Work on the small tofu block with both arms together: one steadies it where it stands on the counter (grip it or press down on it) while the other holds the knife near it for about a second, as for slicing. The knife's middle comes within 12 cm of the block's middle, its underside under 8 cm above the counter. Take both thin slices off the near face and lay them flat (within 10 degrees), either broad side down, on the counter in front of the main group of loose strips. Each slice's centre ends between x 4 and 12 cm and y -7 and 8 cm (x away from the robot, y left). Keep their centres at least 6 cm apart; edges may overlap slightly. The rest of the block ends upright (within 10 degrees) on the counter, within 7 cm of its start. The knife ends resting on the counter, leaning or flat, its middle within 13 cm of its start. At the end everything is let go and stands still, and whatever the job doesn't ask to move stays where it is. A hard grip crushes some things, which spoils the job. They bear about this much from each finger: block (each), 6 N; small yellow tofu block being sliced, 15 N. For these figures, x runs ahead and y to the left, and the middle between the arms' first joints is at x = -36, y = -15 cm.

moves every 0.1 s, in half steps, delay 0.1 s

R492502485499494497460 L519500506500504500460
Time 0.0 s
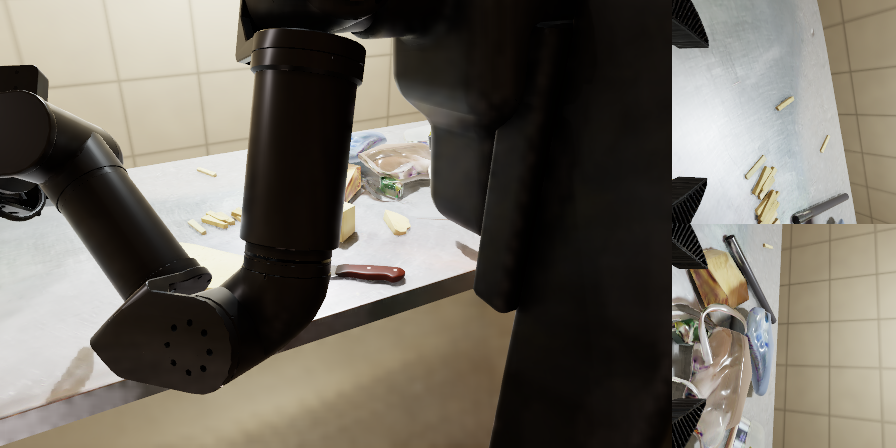C528 R553586502443528577581503559106e636558380 L406586429493558581600499509105e479575343

R486506471496490492460 L538502512500508500460
R470512436492478485460e564466528 L582506526498516499460
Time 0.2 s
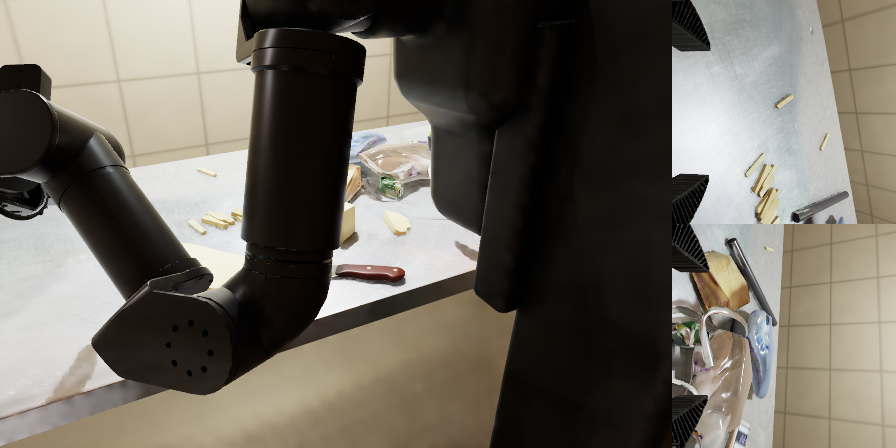C528 R552586500441529576579502561093e637557381 L408586429494558581600499508094e480576342

R456514411489470480471e578458539 L613508535497522501460
R451516395486464477487 L630508540498526499460e531490461
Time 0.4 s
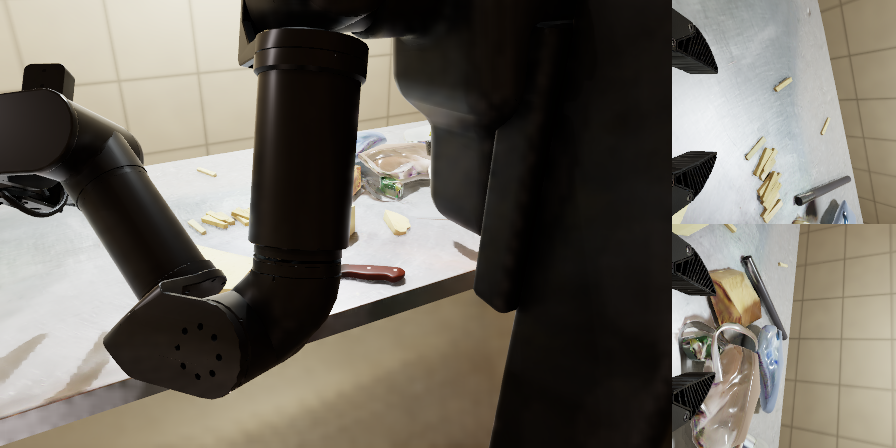C528 R550587496439533572576500565068e641555382 L414586431497559581600499504070e482576341

R449514394486464477494 L632508541498528499460e522484457
R449514396488464477500 L633512537497528501468
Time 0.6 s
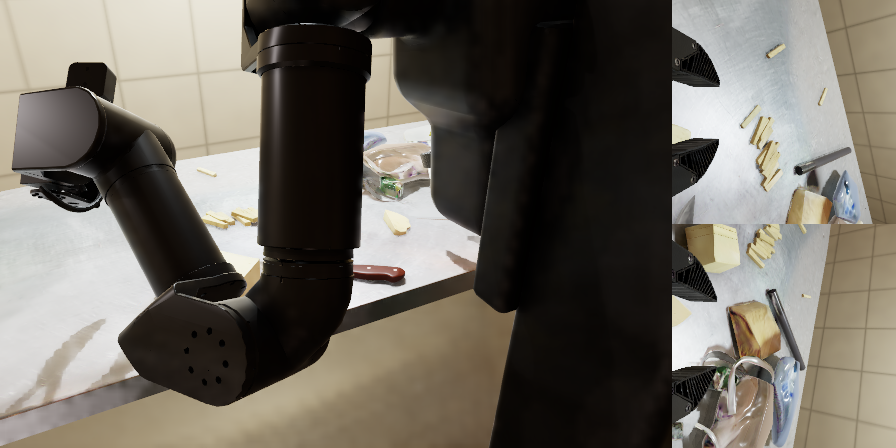C528 R544590483433545559565497576057e649551387 L430587437507559581600499492040e486575337

R447514395488464477500 L634512540497528501481
R446516397488464479500 L636516540498528499491
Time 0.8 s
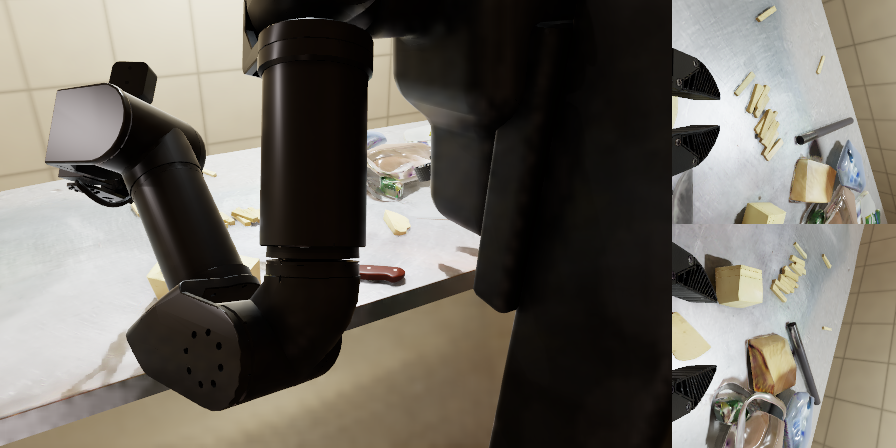C528 R540592472431554548554495584056e652552393 L443588441514560579599500483020e488574334

R445516401489464480500 L634518540498528499500e494488477
R446524404489464480500 L635526538497528501500e485488481
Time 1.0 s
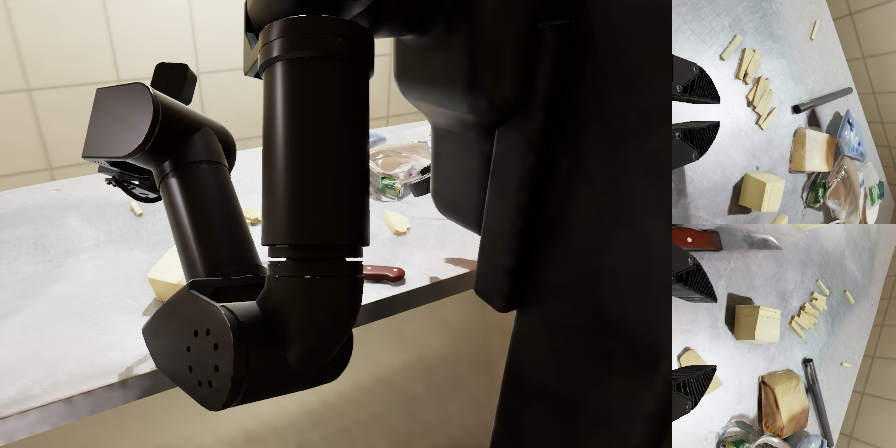C528 R535595461430562536543496590056e651556402 L456590445521560577597500474015e489573333

R448528406491464481500 L635532536497528501500
R454526421495468484500 L621530534498526499500
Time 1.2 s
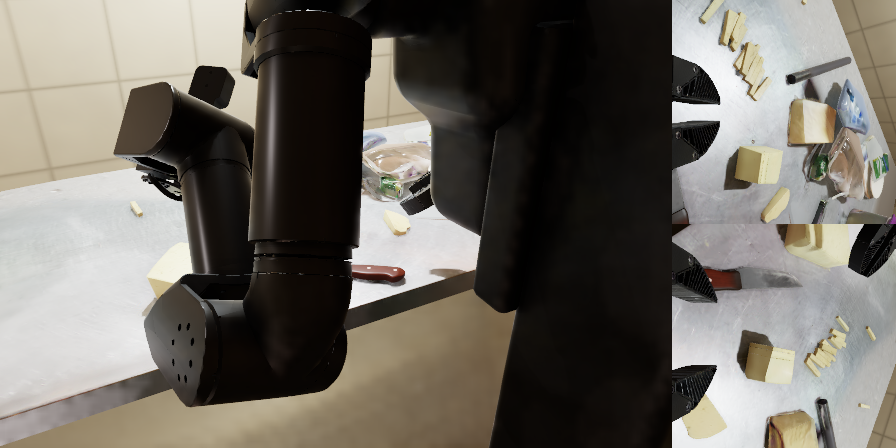C528 R530599451432569524531497595056e647562413 L469593449527561575594501465015e488572331

R454522425492472487500 L608526529498522499500
R467516450495482490500 L573518521498516499500
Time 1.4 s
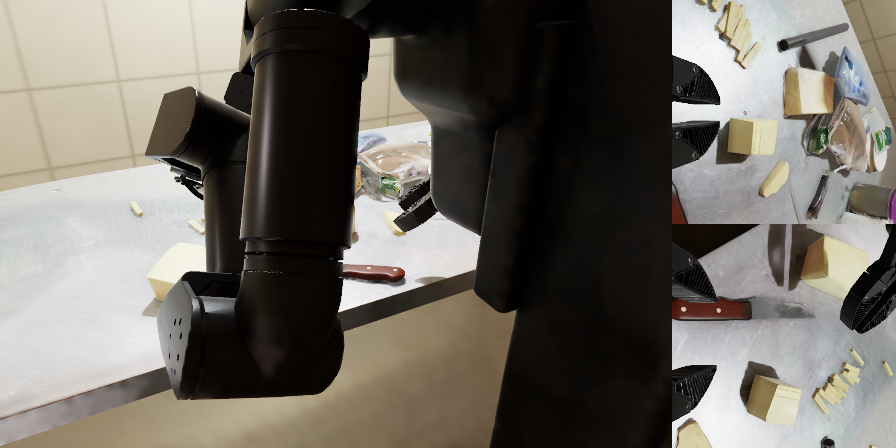C528 R527602442434574515520499598056e640568419 L481595452533561572590501457015e487572332

R475508471497488495500 L548512513499510497500
R491506489499494497500 L519508506
